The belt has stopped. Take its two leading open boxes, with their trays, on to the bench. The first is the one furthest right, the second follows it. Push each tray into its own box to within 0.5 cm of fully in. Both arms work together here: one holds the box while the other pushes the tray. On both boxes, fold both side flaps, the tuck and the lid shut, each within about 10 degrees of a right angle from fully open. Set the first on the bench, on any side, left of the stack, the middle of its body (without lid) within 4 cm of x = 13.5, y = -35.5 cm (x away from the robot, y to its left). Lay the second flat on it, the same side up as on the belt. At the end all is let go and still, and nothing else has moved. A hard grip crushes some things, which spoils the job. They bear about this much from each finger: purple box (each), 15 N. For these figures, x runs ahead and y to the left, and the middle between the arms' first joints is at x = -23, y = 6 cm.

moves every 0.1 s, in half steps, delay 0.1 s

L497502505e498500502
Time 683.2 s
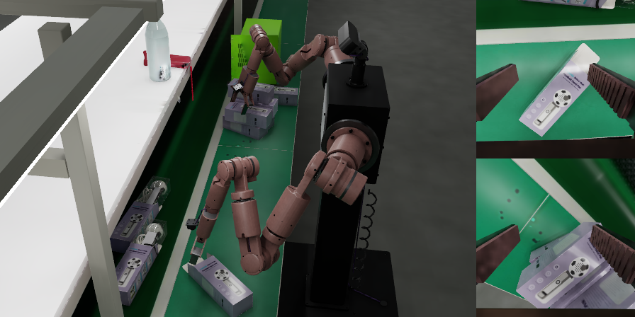C535 R499787753470595506450479584082e550758776 L469788536472596506518499598081e512762504

L484502512504494501500e497500505
L467506527508486501500e493498511
L453512539510480501500e490498517
L440516547510478503500e489496522
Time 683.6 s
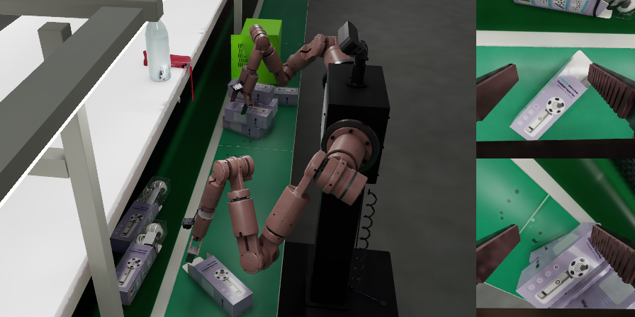C535 R499787753470595506450479584082e550758776 L464790540471595508511495599081e511762506

L428518550511476505500e487496524
L419520554511472507500e486494528
L408524553511470509500e484494532
L402526552510472511500e485492534
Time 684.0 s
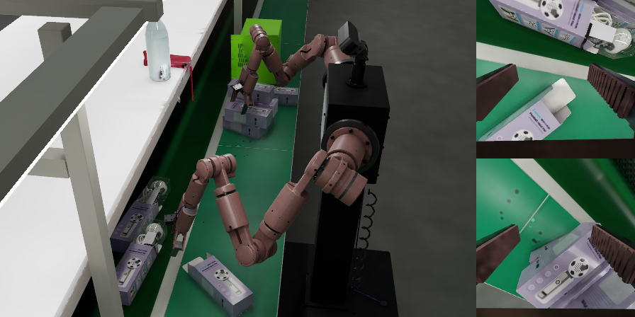C535 R499787753470595506450479584082e550758776 L447794552465593509491487599081e508761512

L400526550506474515500e483490537
L399524546502476518500e483490539
L403522544502480518500e483488541
L405516541503484520500e485486538
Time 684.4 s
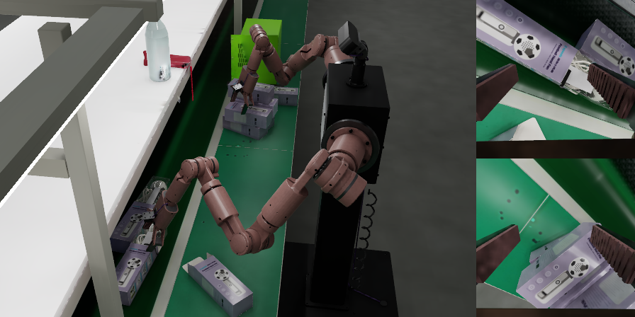C535 R499787753470595506450479584082e550758776 L424800563452588505474480595081e505759520

L412512538499488522500e487486536
L420508537497492523500e487486534
L430506536499496520500e488486532
L440502535499498518500e490486530
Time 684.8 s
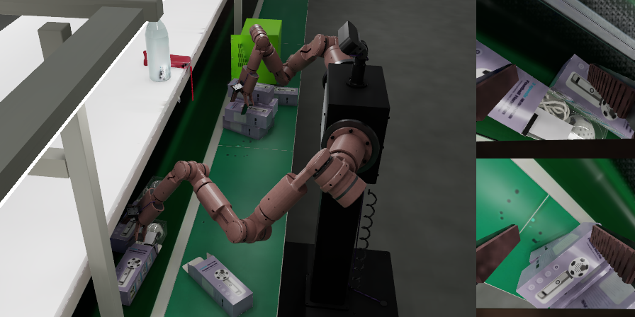C535 R499787753470595506450479584082e550758776 L405803572438578501471476592081e502756528

L452500531498500514500e492486527
L463498525498502512500e495490521
L474498518499502510500e496494513
L485500508e497496506
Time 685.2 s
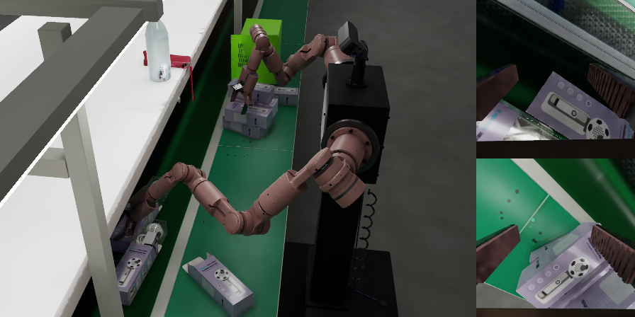C535 R499787753470595506450479584082e550758776 L395803580428570500475474593081e500754533

L494500501e499498504
hold
hold
hold
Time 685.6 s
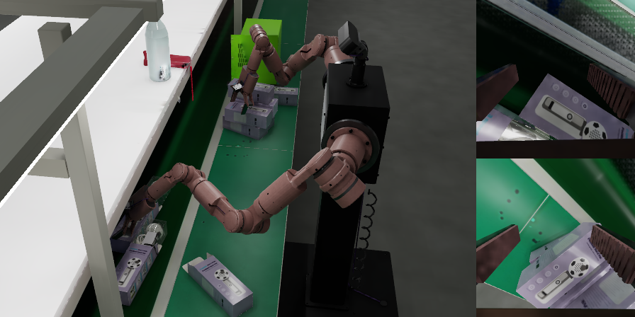C535 R499787753470595506450479584082e550758776 L395803580428570501475474593081e500753534

hold
R501506490496494501490 L494512499500500500489
R499512478492490501490 L488522500500500502489
R500510484496494501493 L492516499500498502492
R502510484496492501490e518490526 L492516499498500500488
R501512478492488501491e525490533 L488522500498500502489
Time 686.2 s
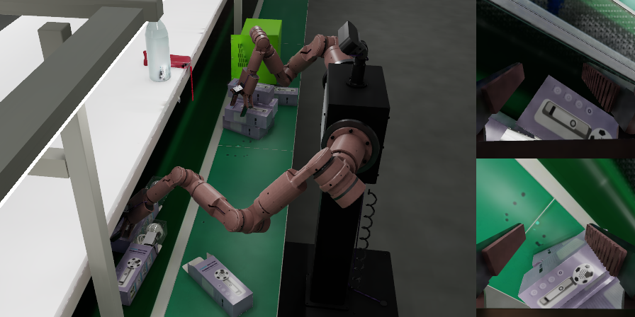C535 R498789748468595500444482581070e553760776 L392807580428569500475474593068e500753535

R503510490496492501494 L492516499500500502492
R500510486496494501490 L492518501500500500487
R499514478492490501490 L488522500500500502488
R502510484494492501494e518500514 L492514499500500502492
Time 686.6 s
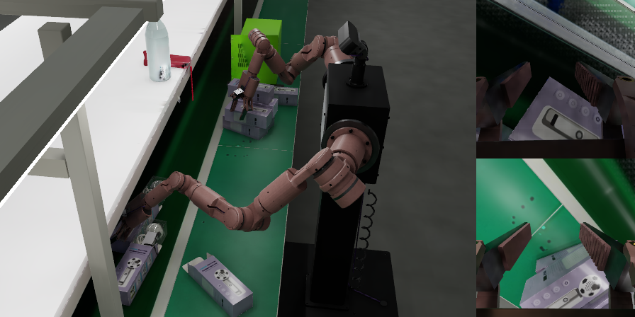C535 R498791745468595495439484578057e556759779 L390810580427568500476473593052e500753537

R502510486496492501490e516498514 L492516499500500500488
R501512480494488503491 L488522502500500502489
R502510484494492501494 L492516501498500502493
R500510488496496501478 L503506510
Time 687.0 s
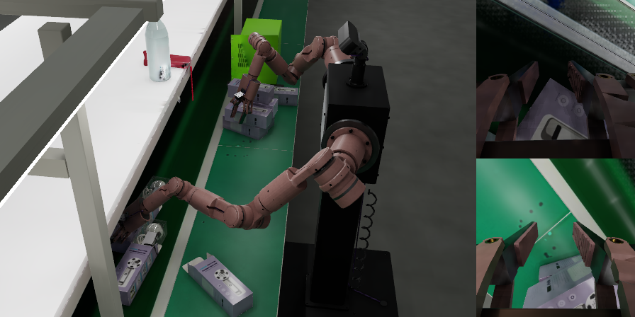C535 R499794741467594488434487574045e560761781 L388814580426567500476473593038e500753538

R500510484496494501479 L509500521500500502500
R502510484494492501488 L510500525501500504500
R500510484494492501500 L511500525499500504500
R500510484494492501500 L511500525
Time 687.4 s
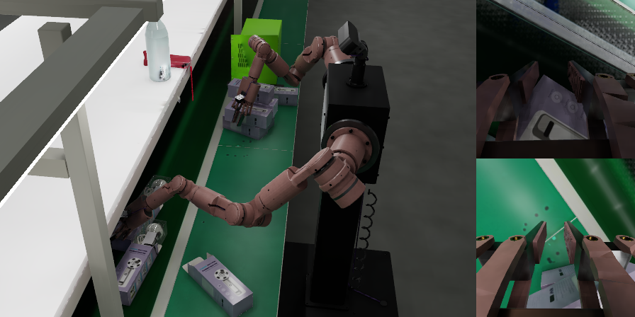C535 R498796738467593483430489571023e562762780 L389814585424565500477473594038e501753541

R502510484494492501500 L512502527500502502500
R502510484496492501500 L511500525499502504500
R500508486496494501500 L511500521
R500510486494494501483 L509500523
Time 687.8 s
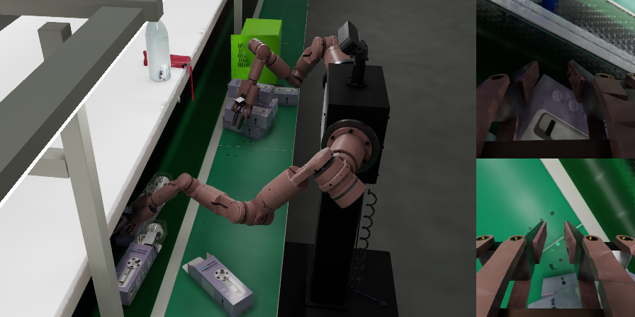C535 R498798734468592477426491567023e564764779 L392814590422563500479474594038e503754544

R500510482494490501483 L508500525
R501510482494490501491 L508500525502500500500
R501512482494492501500 L508500527
R501512482494492501500 L506500527502500498500
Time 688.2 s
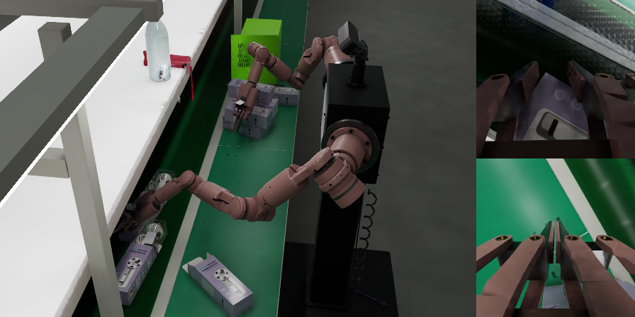C535 R498800731469590471422493562002e566766779 L394815595423563500478474594038e503753548

R501510480494490501500 L506498527
R502510484494492501500 L507498523
R500510484494494501496 L507500523504502499500
R500510482494492501500 L506500527506504499500
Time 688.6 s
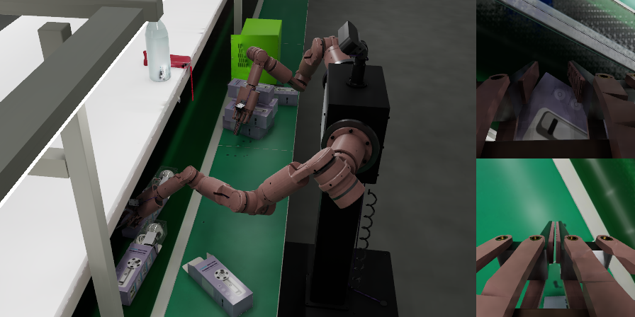C535 R498802727470589465418495557001e569767777 L395814601423564501479473594038e504751553

R501510482494490501500 L506502525504504501500
R501512482494492501500 L506500525504504501500
R501512482494492501500 L508502527506504499500
R501510482494492501500 L506502527506504501500
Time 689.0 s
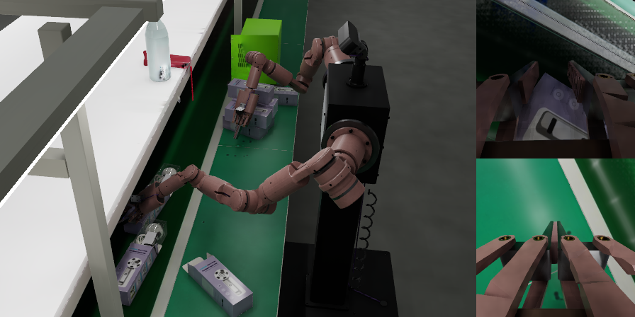C535 R498804723472587459414496551000e570769776 L396814607423563506482469593038e504751554

R500510482494492501500 L506500525504504501500
R499512480494490501500 L508500525504504499500
R501514478492488501500 L508500527504504501500
R501514476492488501500 L508500525
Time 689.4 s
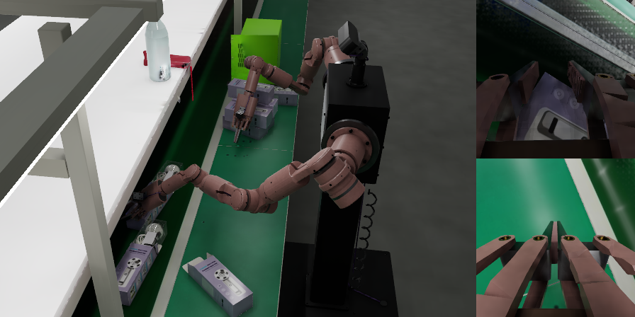C535 R498807718474584453411498545000e571770775 L398814613423562511485466593038e505751555

R501514476492490501500 L508500525504502501500
R501512476492490501500 L508500527
R502508484496494501500 L504502516
R500508484496492501500 L510502515504500499495
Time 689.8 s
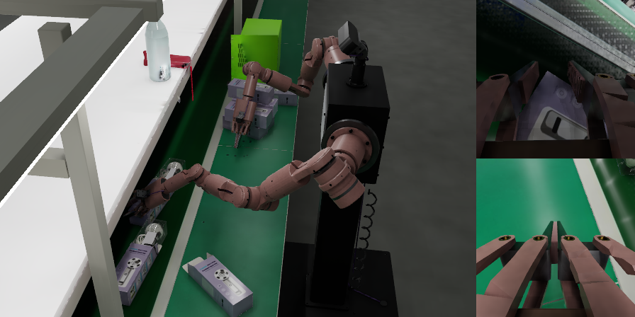C535 R499810713478581446407499538000e572772772 L400815618422562513487464592038e506751557

R499512480492488503500 L517500518508500499495
R499512476492490501500 L519502520510500497500
R501510482494492501500 L514502514506500497500
R500510482494492501500 L517502506504492497500
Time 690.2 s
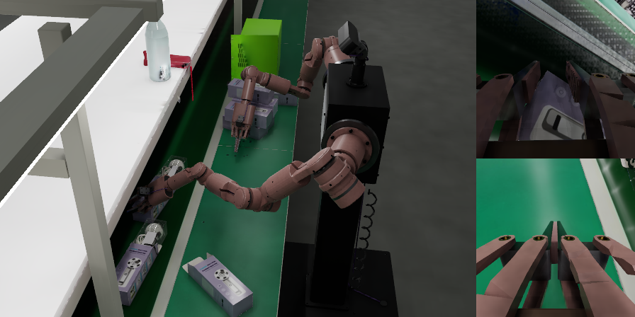C535 R498812709481578441405500530000e572773771 L402814622423561517487459590034e507752558

R501514478492490501500 L525502505503486495500
R501512476492488503500 L527502506501488494500
R501510482494492501500 L521500505501490496500
R500510482494492501500 L522502501505490493500
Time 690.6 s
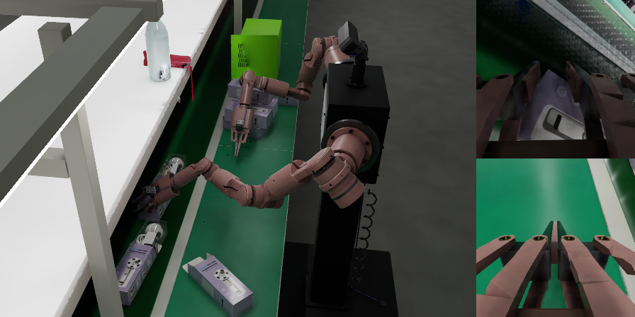C535 R499815704485575436403500523000e571774768 L408815623424564511478459588034e509752561

R499512478492490501500 L526504496509490489500
R499512476492490501500 L526502496511488488500
R499510480494490501500 L523504495511490490500
R501504490 L524504497512488486500
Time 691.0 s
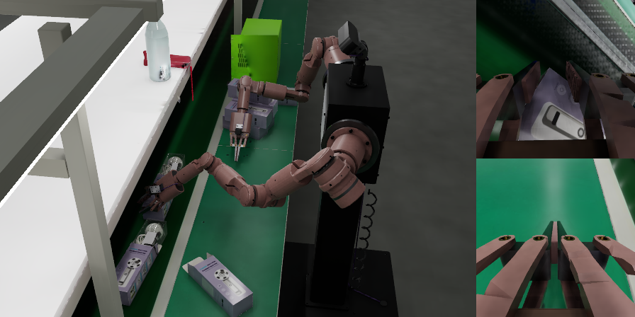C535 R499818700489571431401500515000e570774766 L413815623428568509468455583034e511753562

L525508492513486478500
L514504496508492485500
L516500498507492489500
L525502494510486484500
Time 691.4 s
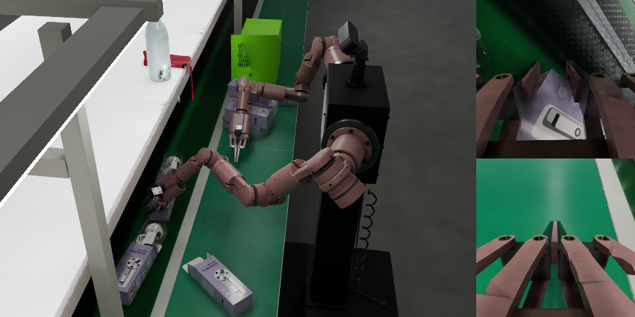C535 R499818699490571430401500514000e569774765 L417816622436576509456453577034e511752562

L516502498507492489500e490490499
L514502500505492489500e490490497
L522502495508488487500
L526500496509488491500
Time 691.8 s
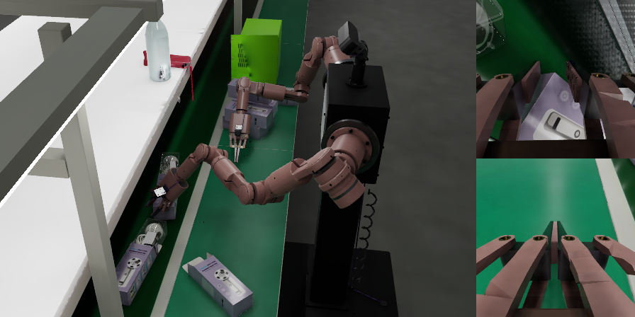C535 R499818699490571430401500514000e569774765 L422817621443582508446455570034e510752563

L526500496509488495500
L528504496510490497500
L528504496510490497500
L524504497508490497500
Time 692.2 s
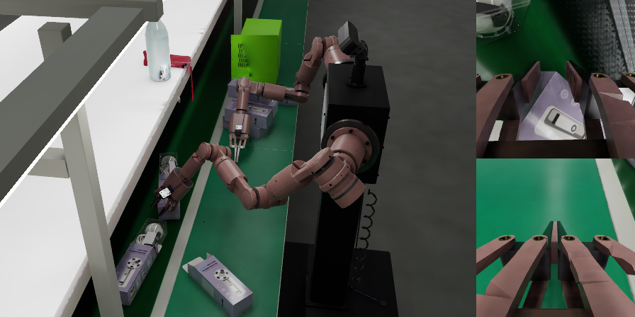C535 R499818699490571430401500514000e569774765 L427816620445583510438452562034e513755561

L511492492
L503480490e488498486
L501476490e484496486
L499474490
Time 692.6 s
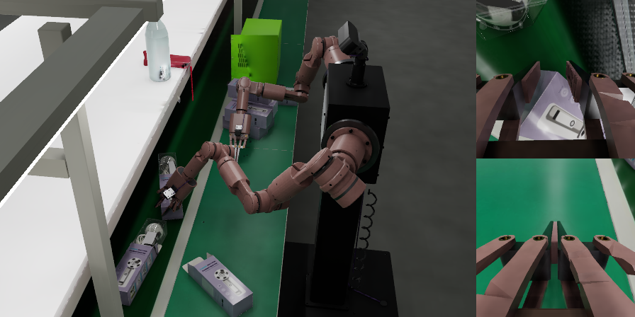C535 R499818699490571430401500514000e569774765 L431814619447584510435452558034e513757560

L499474492
L501474490500500500540
L501474490500500500540
L501474490500500500536
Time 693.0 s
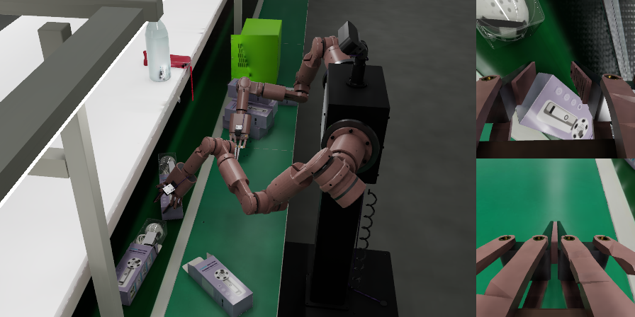C535 R499818699490571430401500514000e569774765 L431809617446584510435452559054e512757558

L501476490500500500518
L501476492500500500507
L502486500497516506500
L501496510494530513500
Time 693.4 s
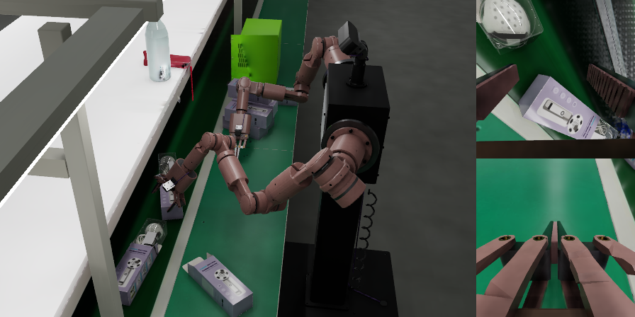C535 R499818699490571430401500514000e569774765 L431803615446583511437451561080e512757557

L505504509492530515500
L505504509490532516500
L505504509490532516500
L505502507492532515500
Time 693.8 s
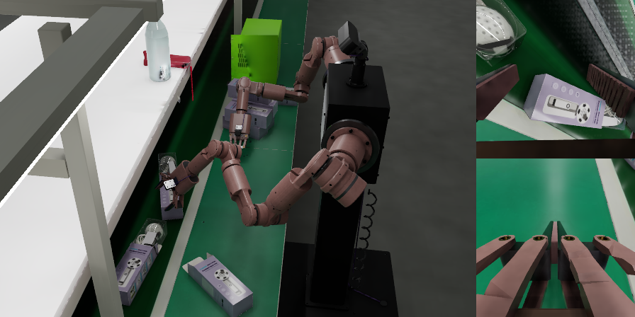C535 R499818699490571430401500514000e569774765 L432803618440577520460449576080e512762549

L505504507492532513500
L505504507492530515500
L505504507492532515500
L505504507490532514500
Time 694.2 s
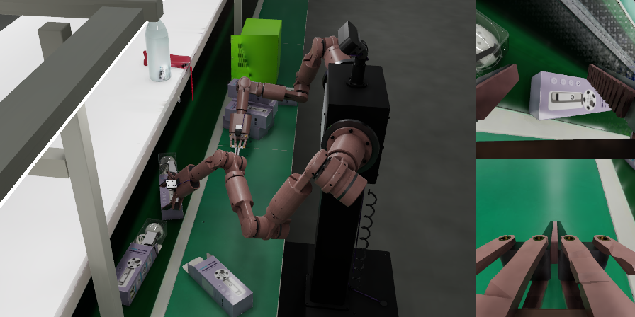C535 R499818699490571430401500514000e569774765 L433803621437571531487451586080e512765540

L505502507492530515500
L505502509492532515500
L505504507490532516500
L503502508492532515500
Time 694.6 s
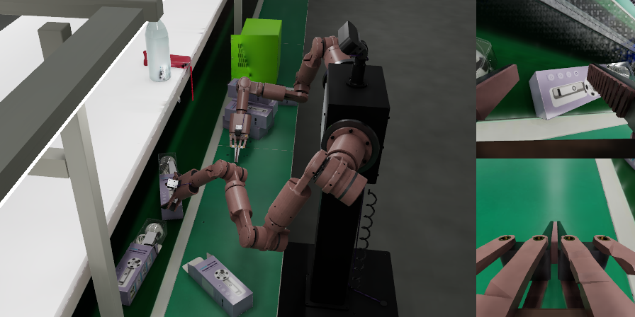C535 R499818699490571430401500514000e569774765 L434803623438566542515457589080e510765530

L503502508492532515500
L503502506490530516500
L505502507490530516500
L503500510492532515500
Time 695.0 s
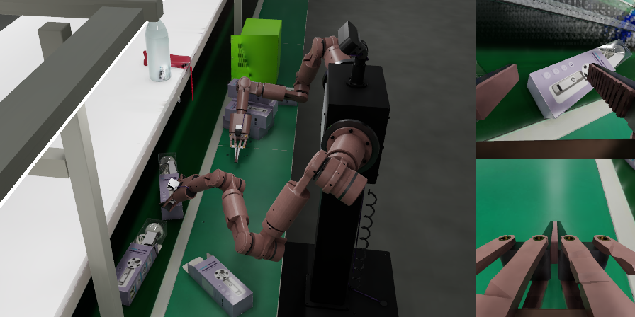C535 R499818699490571430401500514000e569774765 L436804626442562553542467584080e507763521

L503502508492532513500
L503502506492532515500
L503500508492532515500e489482479
L501502506490530516500e488482488
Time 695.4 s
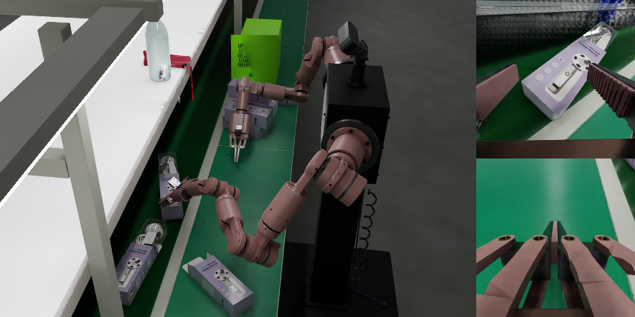C535 R499818699490571430401500514000e569774765 L437804628451559564566478572080e503757514

L501500510492530515500
L501498508492530515500
L501498504495516509500
L501500504495516509500e494492501
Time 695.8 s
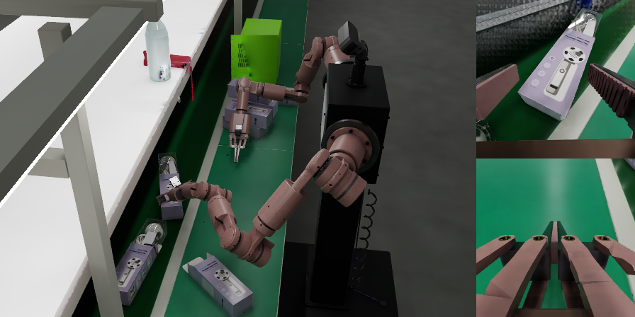C535 R499818699490571430401500514000e569774765 L438804630459558570582490556080e498751512

L503500508493524511500e488482500
L501498506497518506500
L499496504497516508500
L501500504493518509500e486476504
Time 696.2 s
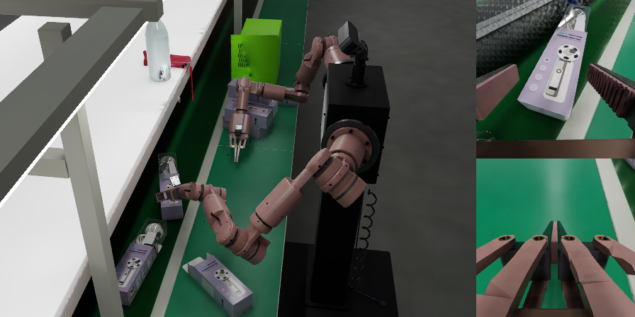C535 R499818699490571430401500514000e569774765 L439804632466558574590497543080e496746512

L501500504493518509500e487478508
L503498506499512506500
L501498504499512506500
L501500504497514506500
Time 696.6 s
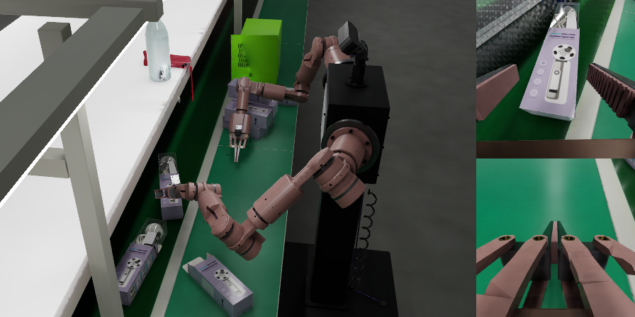C535 R499818699490571430401500514000e569774765 L440804633472559576595505532080e493741513

L498498502495512507500e495492509
L499498504497512506500e501506508
L501496506499510504500
hold
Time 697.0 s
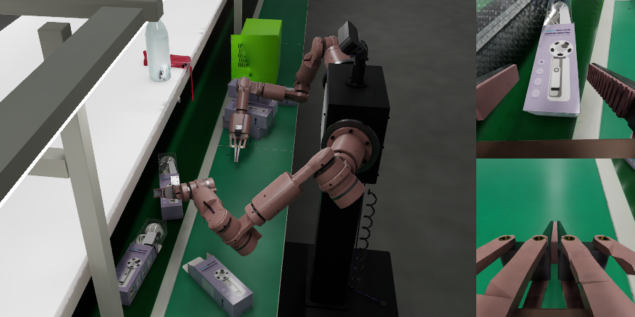C535 R499818699490571430401500514000e569774765 L440805633476560577597511522080e491738514

L499498504498506502500
L501500504499512504500e508520511
L501496506499512504500e514532510
L503500506499510504500
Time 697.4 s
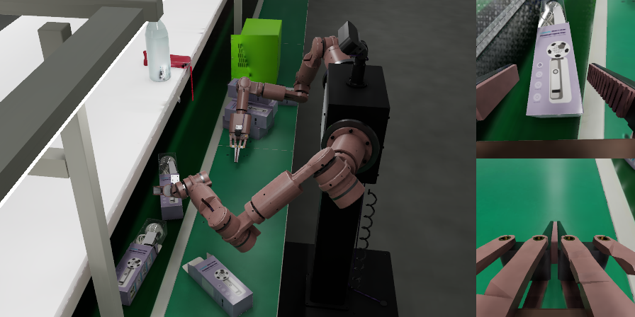C535 R499818699490571430401500514000e569774765 L440805634480561577598515514080e491738516

L505500505497512506500
L501498504498508502500
L499498504500506502500e510520511
L498498502499506504500e510522511
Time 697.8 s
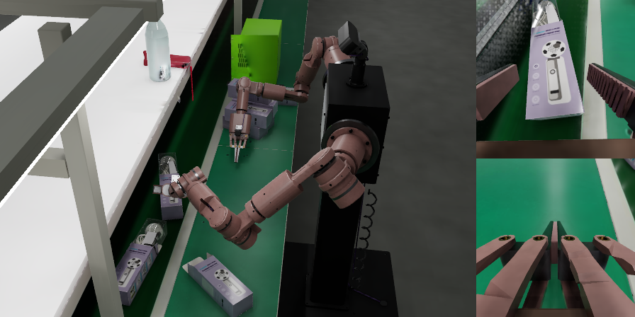C535 R499818699490571430401500514000e569774765 L441805635484562577598518506080e491740519

hold
hold
hold
hold
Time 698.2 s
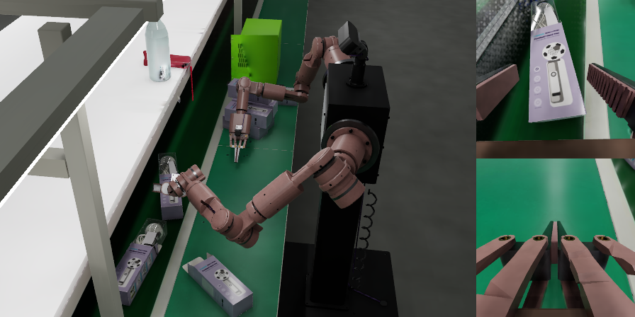C535 R499818699490571430401500514000e569774765 L441805635485562577598519504080e493742520

L500512502500502500500
L499522506500504500500
L497526506500504498500
L497526506500504500500
L499516506
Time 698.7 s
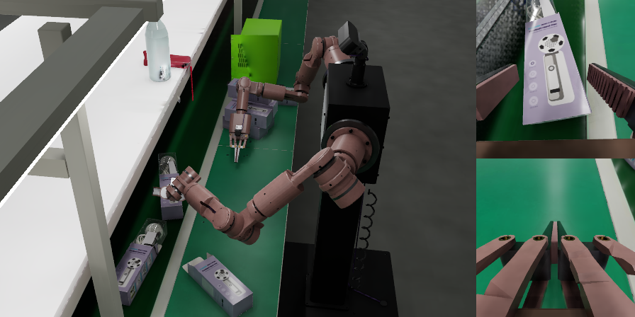C535 R499818699490571430401500514000e569774765 L440810636487562577598519501080e493744524

L496506503
L490504499
L490504497501498496500
L490502499501496494500
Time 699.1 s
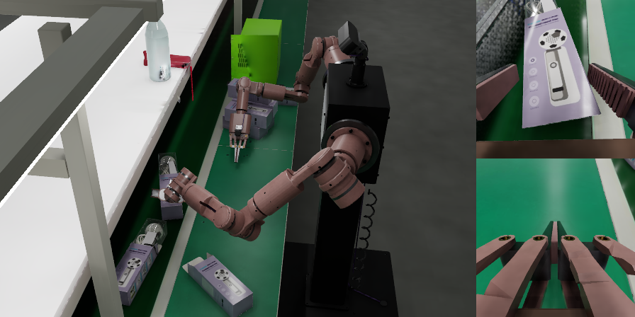C535 R499818699490571430401500514000e569774765 L439812636487562577598519501080e494745526

L492510497502488486500
L495518497505482477500
L499518496505484479500
L502514498503486481500
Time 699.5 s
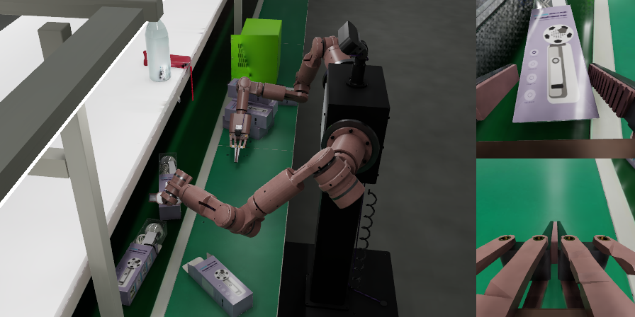C535 R499818699490571430401500514000e569774765 L437814635487562578599507511080e494745529

L502518500501492490500
L501524504
L501526506
L501524506
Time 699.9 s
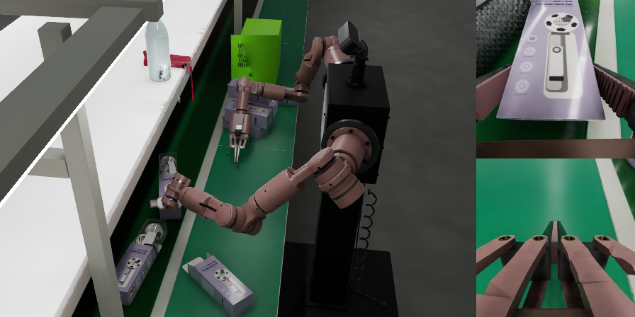C535 R499818699490571430401500514000e569774765 L437820635487562577599501516080e495746532

L501518504
L501516506
L499516506
L499512506
